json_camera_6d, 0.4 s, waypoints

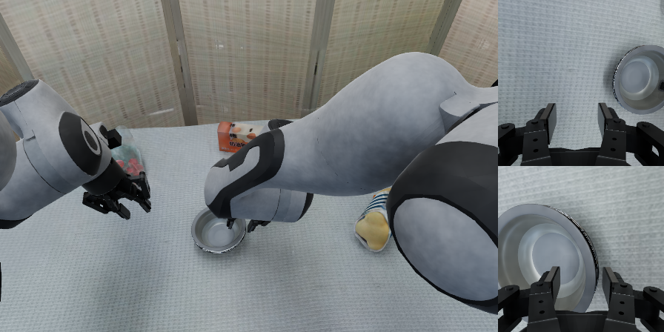R -19 142 844, -26 63 73, 96 21 16, 40. L -246 92 747, 27 60 75, 94 -34 -7, 40. Camera 794, -1 -67 -75
{"right": {"position": [-0.019, 0.142, 0.844], "rotation": [0.051, -0.746, 0.664, 0.964, 0.212, 0.163], "gripper": 0.040}, "left": {"position": [-0.246, 0.092, 0.747], "rotation": [-0.207, -0.723, 0.659, 0.939, -0.335, -0.073], "gripper": 0.040}}

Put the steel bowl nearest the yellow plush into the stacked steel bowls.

{"right": {"position": [-0.003, 0.134, 0.832], "rotation": [0.054, -0.741, 0.669, 0.966, 0.210, 0.154], "gripper": 0.040}, "left": {"position": [-0.246, 0.092, 0.747], "rotation": [-0.206, -0.723, 0.660, 0.939, -0.335, -0.074], "gripper": 0.040}}
